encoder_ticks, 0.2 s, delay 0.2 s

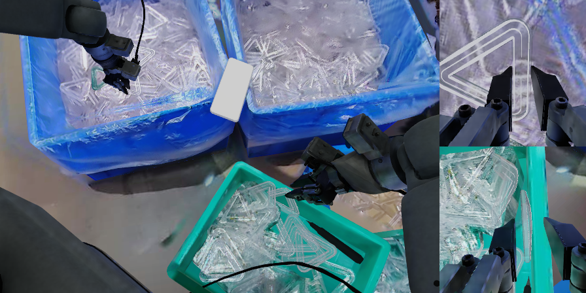R joints -102 -45 53 92 68 -5 -75, 399 -220 521, -24 44 -87, 97 11 -22, 25. L joints 134 37 -63 -87 -52 26 38, 460 359 254, 4 -9 -100, -94 -35 0, 16. Camera 159 -218 1208, 31 23 -92, 59 -80 0
891,1541,2653,3092,2819,1987,1190,25,3576,2468,1336,1061,1461,2346,2483,16

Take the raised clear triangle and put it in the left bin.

888,1530,2639,3104,2831,1995,1212,26,3591,2473,1334,1067,1457,2340,2474,0
